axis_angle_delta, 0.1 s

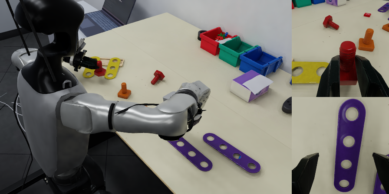R 288 -179 71, -5 21 -98, 100 6 -3, 72. L 272 290 80, 65 -73 -24, -75 -67 1, 20. Camera -188 -595 708, 49 61 -63, 78 -63 0

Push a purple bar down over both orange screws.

right position: 0.2 -1.3 -0.2; rotation: 0.51 -0.20 -0.84 2.9; gripper: 7.2
left position: 0.0 0.0 0.0; gripper: 0.0
